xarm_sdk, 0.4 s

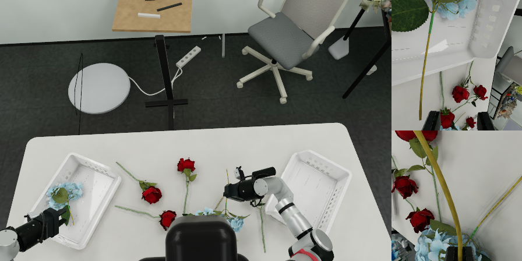R 365 -166 145, 8 62 -78, -9 -78 -62, 2. L 288 528 223, 57 -43 -70, 72 -14 68, 36. Camera 44 -10 1417, 46 -2 -89, -4 -100 0
right.set_servo_cartesian([365.3, -166.1, 145.3, -141.4, -0.7, -6.8])
right.set_gripper_position(16)
left.set_servo_cartesian([287.5, 528.1, 223.0, 136.1, 13.3, 66.2])
left.set_gripper_position(339)

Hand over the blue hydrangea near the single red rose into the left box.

right.set_servo_cartesian([365.7, -167.1, 168.4, -141.4, -1.0, -6.8])
right.set_gripper_position(0)
left.set_servo_cartesian([287.5, 528.0, 222.9, 136.0, 13.1, 66.2])
left.set_gripper_position(346)
